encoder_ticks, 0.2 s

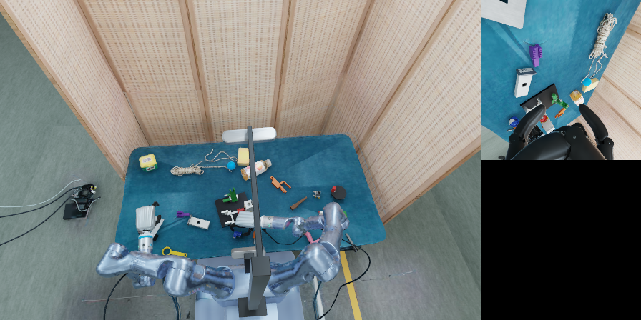R joints 47 -98 13 -76 -126 35 17, 261 31 54, -60 40 -70, 36 91 21, 47, tips -35 95 118, -52 130 136, -52 87 95, -55 85 65, -70 83 53. L joints -19 -73 16 -96 70 110 11, 334 400 205, 52 -50 -69, 82 8 56, 41, tips 23 97 120, 45 126 140, 38 76 82, 48 74 63, 62 70 51. Camera -181 36 1406, 54 -2 -84, -6 -100 -1
2587,936,2193,1182,616,2448,2241,47,-35,95,118,-52,130,136,-52,87,95,-55,85,65,-70,83,53,1833,1218,2225,953,2842,3301,2169,41,23,97,120,45,126,140,38,76,82,48,74,63,62,70,51

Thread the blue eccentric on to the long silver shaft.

2600,919,2183,1211,610,2463,2255,54,-35,95,118,-52,129,136,-52,87,95,-55,85,65,-70,83,53,1841,1222,2226,969,2845,3303,2154,47,23,97,120,45,126,140,38,76,82,48,74,63,62,70,51
